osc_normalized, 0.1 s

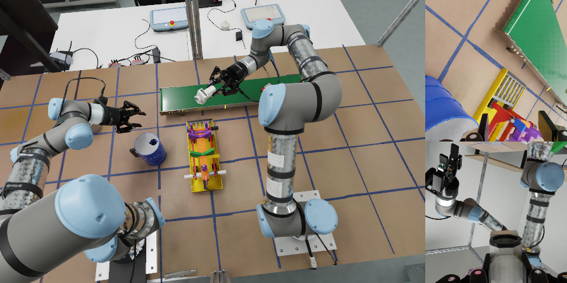R 499 -54 340, -61 78 10, -78 -58 -25, 33. L 480 262 215, 24 -65 -72, 56 -52 65, 56. Camera -36 -11 1019, 42 -3 -91, -11 -99 -2

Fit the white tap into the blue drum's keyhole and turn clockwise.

[0.000, 0.000, 0.000, 0.000, 0.000, 0.000, 0.99, -0.049, 0.033, -0.002, -0.086, 0.157, 0.072, -0.28]
